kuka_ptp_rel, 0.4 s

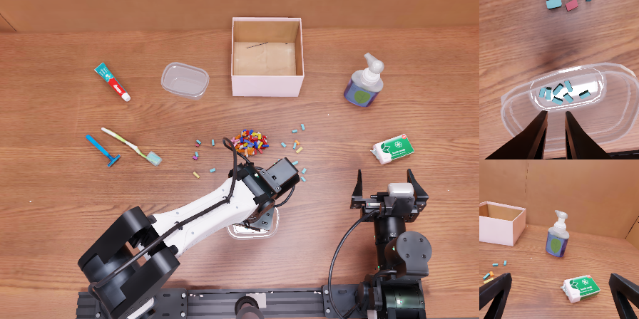R joints -3 1 0 -5 2 -12, 242 -269 178, 99 -9 -10, -7 -98 21, 91. L joints -52 102 65 -54 0 -38, 183 12 60, -1 1 -100, -24 -97 -1, 17. Camera 24 31 909, 34 0 -94, -2 -100 0

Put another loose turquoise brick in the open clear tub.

L: PTP_REL {A1 2.18, A2 -1.92, A3 3.09, A4 -4.61, A5 -0.71, A6 14.03}
L: GRIP(17.9)
